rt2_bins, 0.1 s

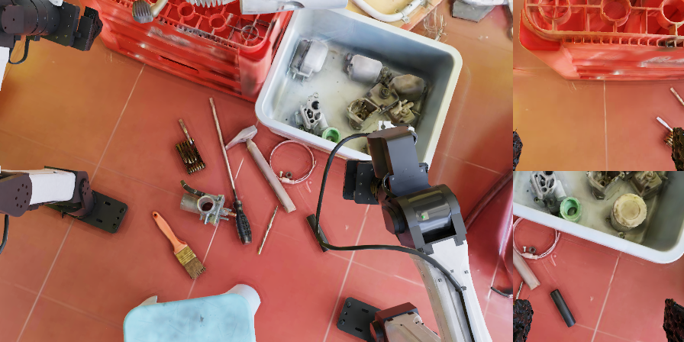R 233 -191 263, 40 13 -91, 32 -95 1, 85. L 275 393 323, 50 -1 -87, 1 -100 2, 94. Camera -32 -74 1146, 21 9 -97, 38 -93 0

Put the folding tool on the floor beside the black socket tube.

0 126 138 124 128 129 133 26 128 128 128 128 128 128 0
